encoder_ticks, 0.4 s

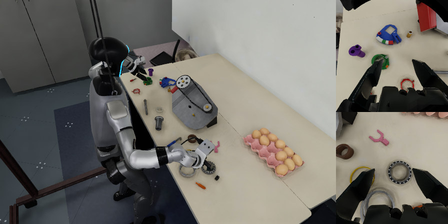R joints -13 -61 -14 8 34 46 39, 303 -319 43, 66 25 -71, 32 -95 -3, 80. L joints 4 64 33 -10 -41 55 -34, 251 333 83, 69 -18 -70, -24 -97 1, 66. Camera -68 -805 863, 28 68 -67, 93 -38 0
1902,1353,1890,2137,2434,2574,2496,80,2094,2777,2418,1931,1579,2678,1660,66

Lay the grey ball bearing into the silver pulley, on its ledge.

1864,1364,1892,2149,2437,2635,2433,82,2094,2777,2418,1931,1579,2678,1660,66
